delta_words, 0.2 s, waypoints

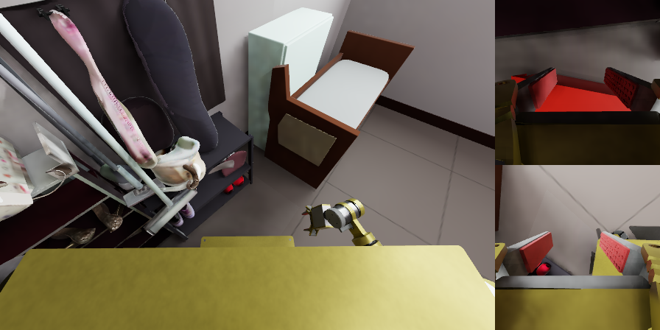R 295 884 237, -16 98 13, -2 13 -99, 70. L -606 1135 25, -11 99 13, 76 0 65, 71. Base. Camera 596, 0 83 56, 100 0 0

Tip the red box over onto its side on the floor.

R right 0 open 2 L down 9 away 2 tipaway 0 open 1 B500500500
